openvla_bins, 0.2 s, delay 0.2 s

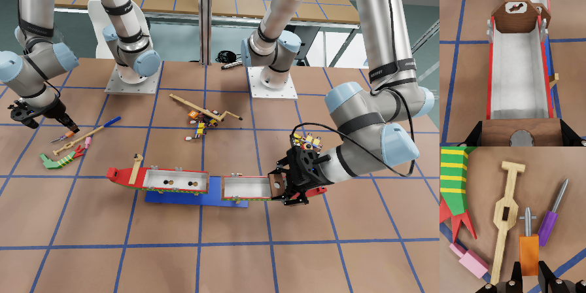R -608 -74 768, -9 48 87, -80 -55 22, 20. L 163 125 569, -56 42 72, -1 -87 50, 71. Camera 706, 6 -50 -86

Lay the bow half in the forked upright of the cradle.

128 128 128 128 128 128 0 129 128 127 128 127 127 90
